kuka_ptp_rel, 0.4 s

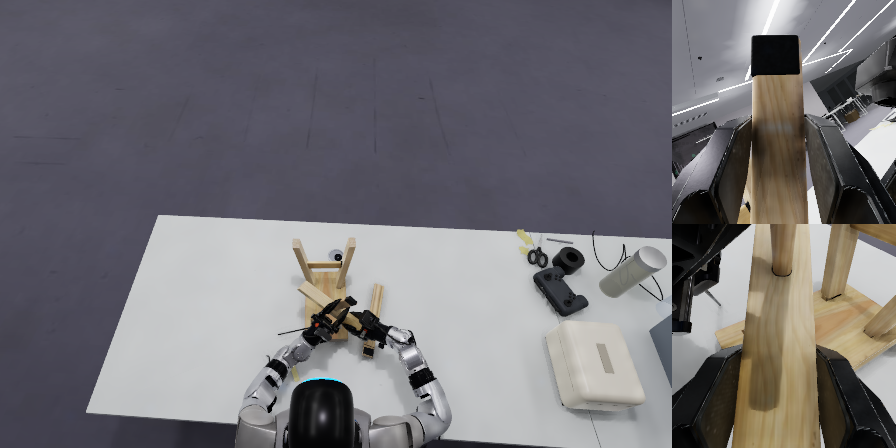R joints -20 -45 19 -7 38 25 37, 327 -63 117, 46 82 -35, 87 -50 -1, 34. L joints -31 12 -40 39 12 -57 19, 334 -43 201, 52 -65 56, -43 -76 -48, 28. Camera -97 -5 1207, 57 -1 -82, 2 -100 3

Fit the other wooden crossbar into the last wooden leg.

R: PTP_REL {A1 -0.24, A2 -0.01, A3 -0.10, A4 0.02, A5 0.06, A6 0.27, A7 0.09}
R: GRIP(0.0)
L: PTP_REL {A1 -0.34, A2 0.12, A3 -0.10, A4 0.01, A5 -0.03, A6 -0.22, A7 -0.02}
L: GRIP(0.0)
